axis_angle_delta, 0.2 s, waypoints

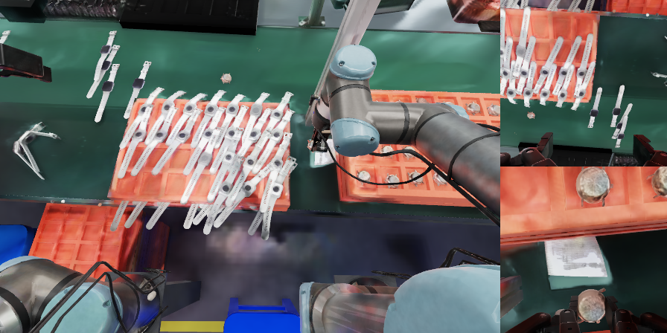R 433 -187 75, 0 0 -100, -99 14 0, 32. L 368 370 416, 49 0 -87, -1 100 0, 88. Camera 76 -5 737, 39 1 -92, 1 -100 -1

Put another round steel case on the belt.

right position: 0.1 0.5 2.6; rotation: -0.01 -0.82 -0.58 0.2; gripper: 1.0
